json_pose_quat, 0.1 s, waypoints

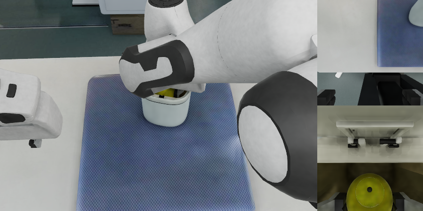R 588 -14 162, -3 0 -100, -23 -97 1, 50. L 332 254 372, 2 0 -100, 3 -100 0, 78. Camera 59 10 874, 56 -1 -83, -2 -100 0
{"right": {"position": [0.588, -0.014, 0.162], "rotation": [0.003, 0.993, -0.117, -0.016], "gripper": 0.050}, "left": {"position": [0.332, 0.254, 0.372], "rotation": [0.001, 1.000, 0.013, 0.009], "gripper": 0.078}}

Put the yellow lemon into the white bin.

{"right": {"position": [0.591, -0.016, 0.157], "rotation": [0.001, 0.993, -0.119, -0.003], "gripper": 0.046}}
